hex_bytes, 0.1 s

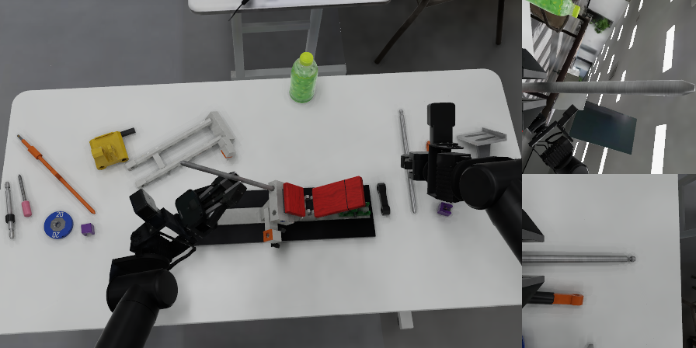R 341 1047 447, -1 87 50, 100 0 2, 33. L -50 943 352, 80 -33 51, 39 -36 -85, 20. Camera 1107, 0 93 37, 100 0 0

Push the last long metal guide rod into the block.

800800800800800800B31800800800800800800CD4
